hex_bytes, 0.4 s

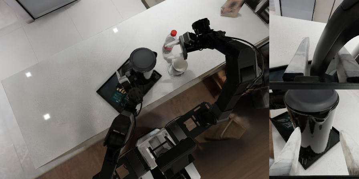R 167 699 359, -95 26 -17, -17 1 99, 59. L -72 785 287, -45 7 89, 87 -19 46, 39. Camera 955, 0 97 23, 100 0 0

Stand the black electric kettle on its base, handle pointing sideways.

80080080080080080068A8348128017F68197E19BE
